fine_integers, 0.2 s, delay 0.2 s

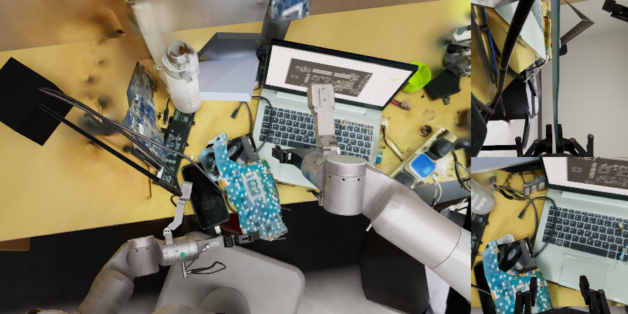R 431 -30 177, 38 29 -88, 35 -92 -16, 57. L 241 -5 56, 47 -88 -12, -5 -15 99, 5. Camera 189 24 1000, 23 7 -97, 30 -96 0
43087,-3027,17660,-27962,-4496,-6386,5723,24117,-529,5578,16770,3186,4498,494

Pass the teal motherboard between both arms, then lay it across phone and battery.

43931,-2706,16956,-28155,-4191,-6653,5799,23198,1575,5690,16458,3896,3831,0
